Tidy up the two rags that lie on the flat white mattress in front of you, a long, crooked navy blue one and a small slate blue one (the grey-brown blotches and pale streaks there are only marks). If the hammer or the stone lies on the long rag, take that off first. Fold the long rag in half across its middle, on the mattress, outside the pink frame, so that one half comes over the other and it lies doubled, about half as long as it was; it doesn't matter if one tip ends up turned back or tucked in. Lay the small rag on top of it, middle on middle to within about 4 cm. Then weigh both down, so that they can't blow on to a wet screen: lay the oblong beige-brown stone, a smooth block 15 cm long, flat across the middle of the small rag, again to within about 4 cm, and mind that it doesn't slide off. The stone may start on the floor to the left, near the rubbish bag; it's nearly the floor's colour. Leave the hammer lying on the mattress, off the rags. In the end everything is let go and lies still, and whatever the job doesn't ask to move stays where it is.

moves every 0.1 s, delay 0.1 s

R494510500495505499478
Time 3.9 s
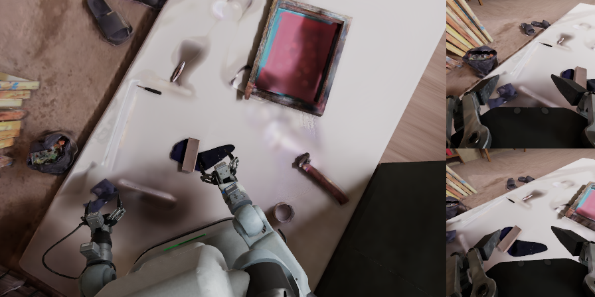C586 R486777266460560570588502548102e562699143 L390776228481559578597501523102e416698085

R487520500489510498478
R479521500487512499484
R479520502488513499495e472531515
R480521501488513498500e474530519
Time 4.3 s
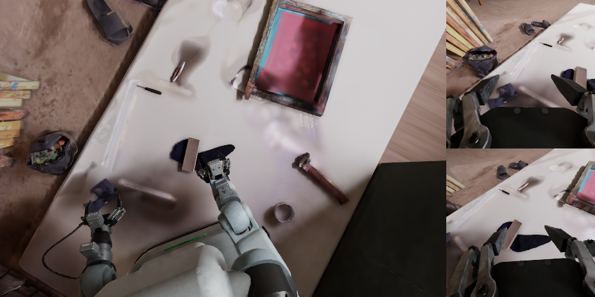C586 R482785265472571565594506534080e551707143 L390776228481559578597501523102e416698085

R479523500488511498500
R478522501487512499500
R481523501487513498500e470528528
R481522502488513498500e490529545
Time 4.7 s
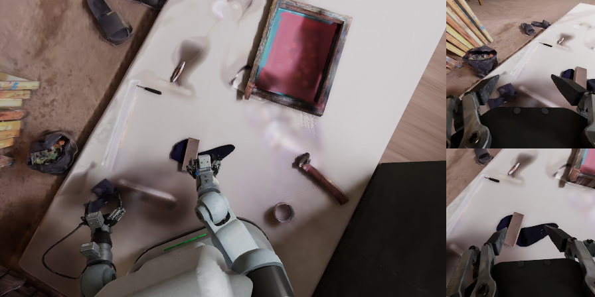C586 R476795265486583553599507514080e536718149 L390776228481559578597501523102e416698085

R482523503488510497500
R486513503493505499500
R493504503e506506518 Le500500500
R495509499495504499500e497508518
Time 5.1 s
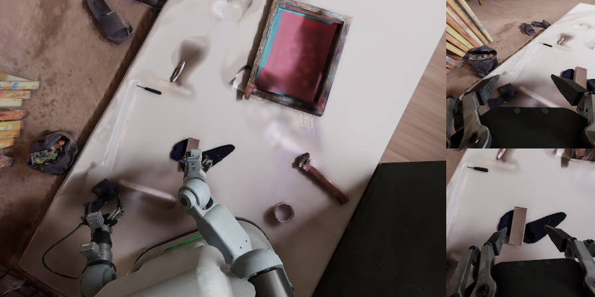C586 R470801265494590543600506501080e530727162 L390776228481559578597501523102e416698085

R491514500493507498500
R486514501493508499500
R494509500495505499500e493507518
R496507501496503499500e503507522
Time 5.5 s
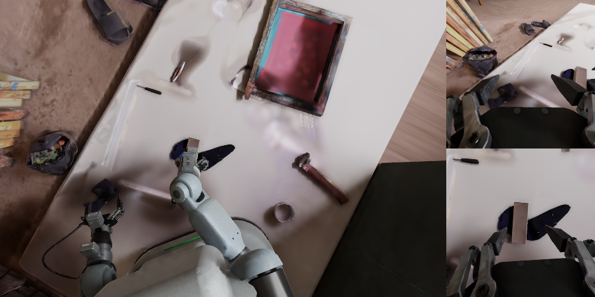C586 R467806265499594535600504492080e525730167 L390776228481559578597501523102e416698085

R497507503497503498500
R493507500496503499500
R494507499496503499500e500505519
R497507501497504499500e507505523
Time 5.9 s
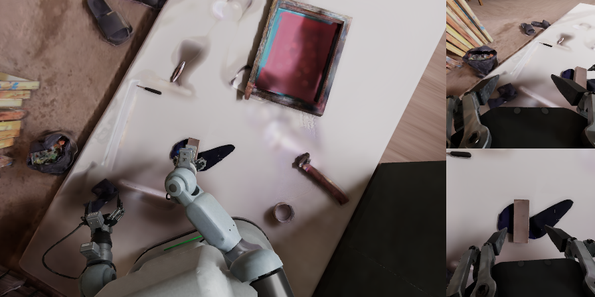C586 R465809264502595530599502487080e523732173 L390776228481559578597501523102e416698085

R497506503497503499500
R495506500496502499500
R497504500e502502513
R499502500e508501510
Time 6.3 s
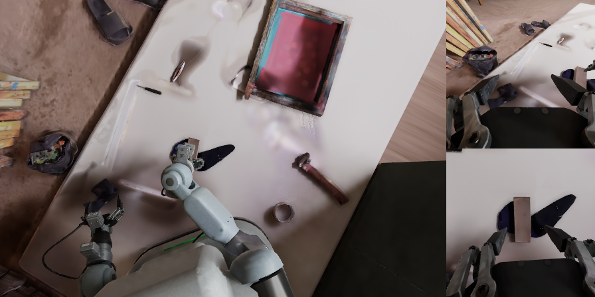C586 R464811265504597525598501482080e523733179 L390776228481559578597501523102e416698085

R502500502
hold
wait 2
R499511503500501500500
R498522506500502500500
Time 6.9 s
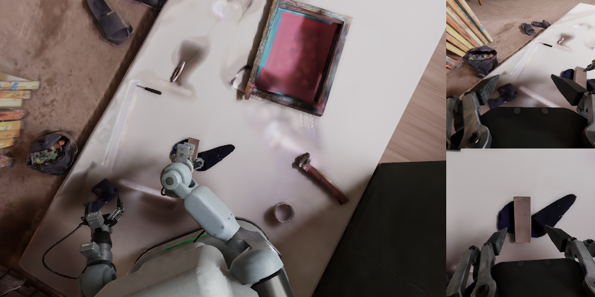C586 R464812265504597525598500482080e525734182 L390776228481559578597501523102e416698085

R499526505e511502522
R500523504e516501525
R502518505
R499510502500500500500
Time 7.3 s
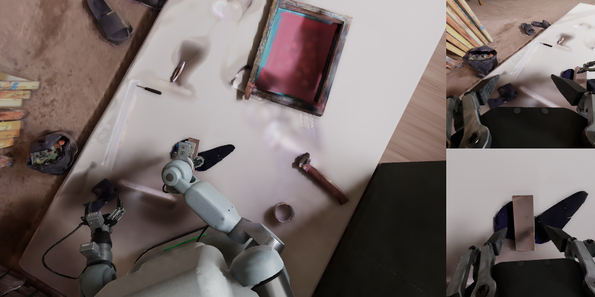C586 R463821267505597525598500480080e527734189 L390776228481559578597501523102e416698085

R499508500e512499518
R499509501e515498522
R503509503
R500508501
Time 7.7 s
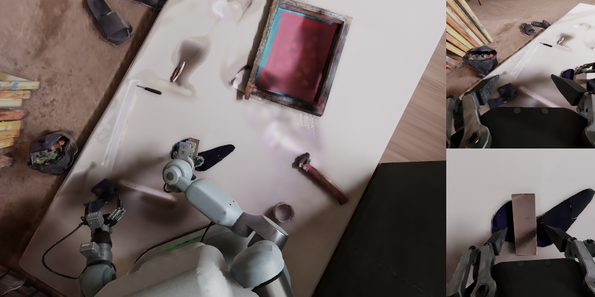C586 R463824268505597525598500480080e530734194 L390776228481559578597501523102e416698085

R500508500e507499512
R500508501e508498515
R501507502
R499504500
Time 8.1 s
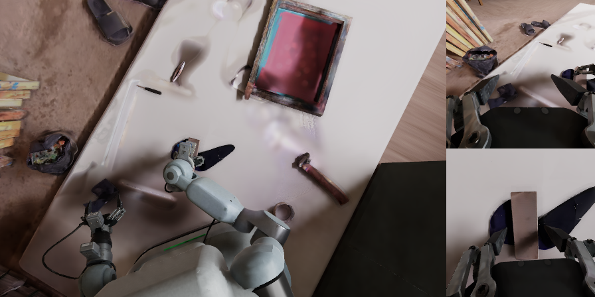C586 R463828268505597525598500480080e532734198 L390776228481559578597501523102e416698085

R500502500
Re504499506
Re504499506
hold
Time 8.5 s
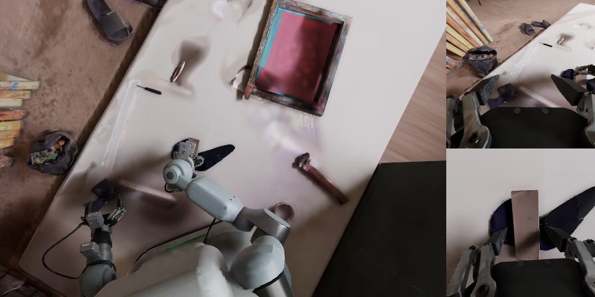C586 R463828268505597525598501480080e532733200 L390776228481559578597501523102e416698085

hold
hold
R501500499500500500460
R501500499500500500460
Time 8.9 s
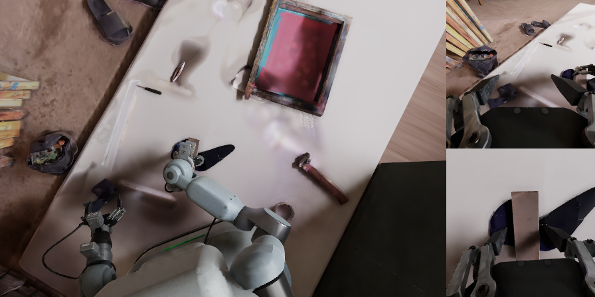C586 R463828268505597525598500480075e533733200 L390776228481559578597501523102e416698085

R500500499500500500460
R499500500500500500460
R499500500500500500460
R500500500500500500460
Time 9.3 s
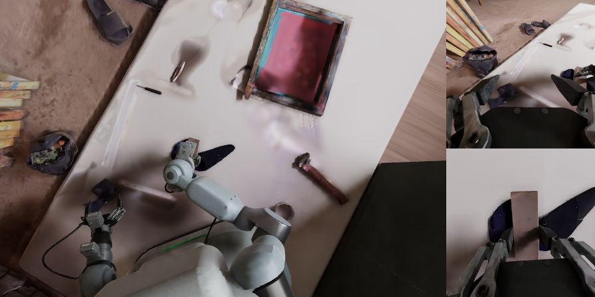C586 R463828268505597525598500480051e533733200 L390776228481559578597501523102e416698085

R500500500500500500460
R501486502
R503472505
R509471518501497501490
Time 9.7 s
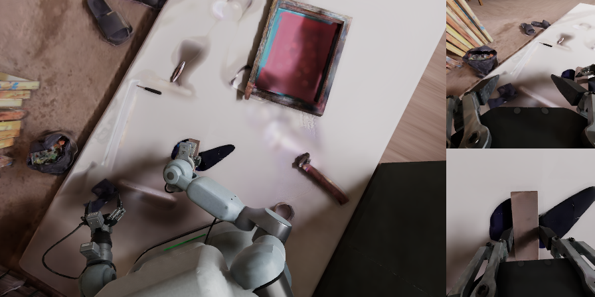C586 R464826267506597524598499480051e534733201 L390776228481559578597501523102e416698085

R515478527502495501490
R522488532502495500490
R519493532501495501490e522490526
R519496531501495500490e522489528
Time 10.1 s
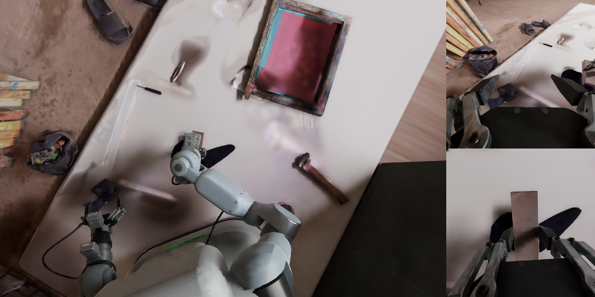C586 R470819276503597524599500487051e541731205 L390776228481559578597501523102e416698085

R522497532502494499490
R519498529501494500490
R520498530501495500490
R521497532501496500490e520483529
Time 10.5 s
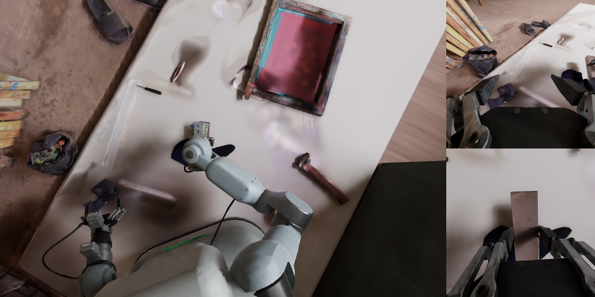C586 R478819286501597525600500496051e548726214 L390776228481559578597501523102e416698085

R521498531501496500490e521480532
R523499532502494499490
R520500530501494500490
R513500519500497500490
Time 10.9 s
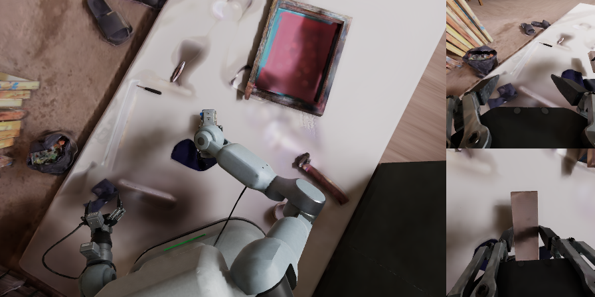C586 R486819297498597525600501503051e555720224 L390776228481559578597501523102e416698085

R511505516501498499490e508486522
R507510514501497500490e507484524
R513511516501497499490
R508505511
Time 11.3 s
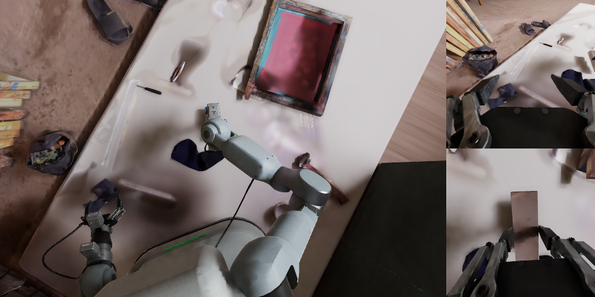C586 R489822302497597525600501507051e558716230 L390776228481559578597501523102e416698085

R503506506
R500508505e499493513
R500509504e499492514
R502506505
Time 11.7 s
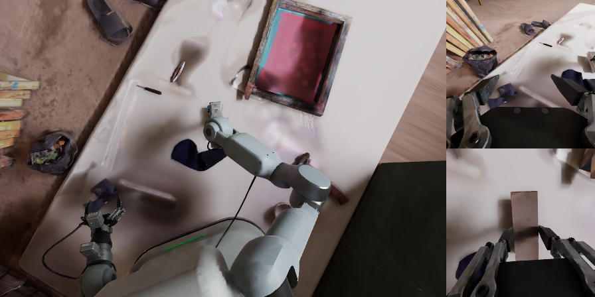C586 R491826304497597525600501507051e558714234 L390776228481559578597501523102e416698085

R502505505
R500506504
R499506504e498496508
R499504503e499495510
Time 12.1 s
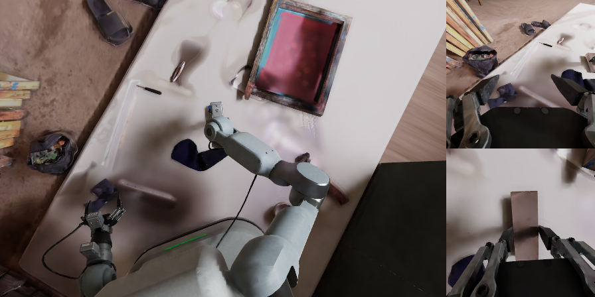C586 R492829305498597525600501508051e557713236 L390776228481559578597501523102e416698085

R501501504
R501500503
R501499503
R501499502
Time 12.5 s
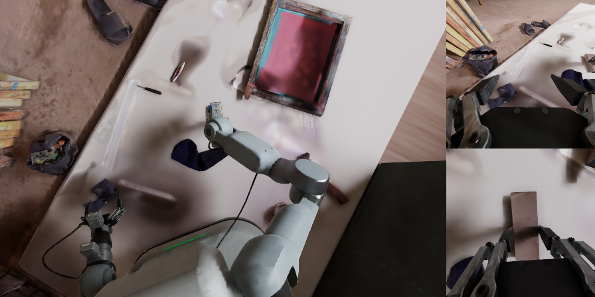C586 R492830305497597526600501508051e557712238 L390776228481559578597501523102e416698085

R500499502
R500499502
R500499502
R500499502
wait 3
R500499501500500500518
R500500500500500500518
R500500500500499500516
R500501497500499500505
